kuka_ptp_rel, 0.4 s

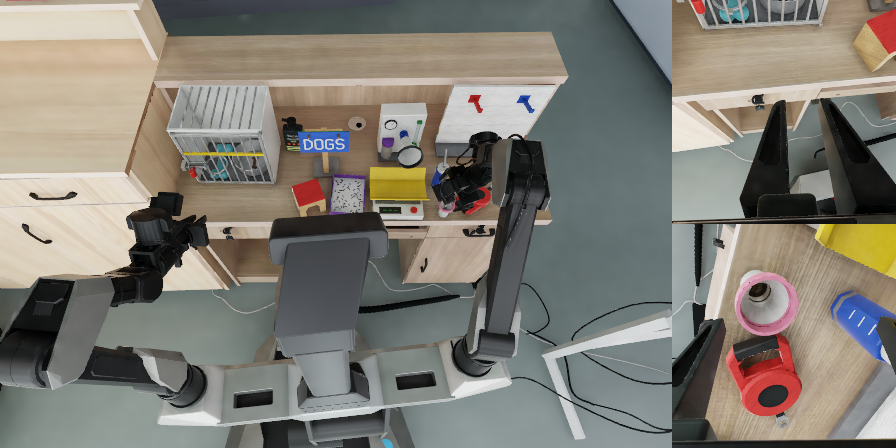R joints -12 130 -84 27 18 -120, 417 -375 98, 22 25 -94, 92 28 29, 90. L joints -11 81 -21 -33 0 0, 315 266 265, 82 -18 -55, -19 -98 4, 19. Camera -109 -16 997, 46 -3 -89, -10 -100 -2

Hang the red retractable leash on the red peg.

R: PTP_REL {A1 -1.95, A2 7.13, A3 -18.10, A4 17.04, A5 -7.23, A6 -7.73}
R: GRIP(90.2)
L: GRIP(19.9)
